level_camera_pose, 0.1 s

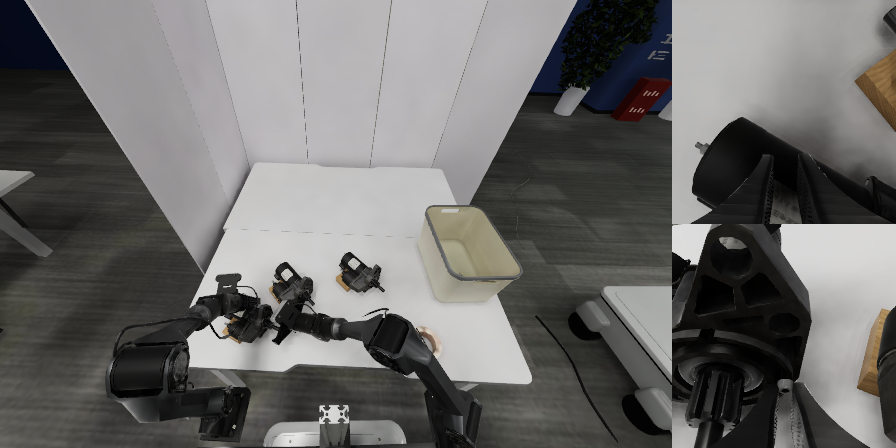R -192 862 380, -76 53 37, 44 0 90, 7. L -313 818 412, -4 87 49, 100 0 7, 13. Camera 913, 1 72 69, 100 -2 0
R452716345424553537544500590007 L422704353496587549600500507013

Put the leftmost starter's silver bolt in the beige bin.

R457715345425553538545500589000 L422706351496589546600500507012
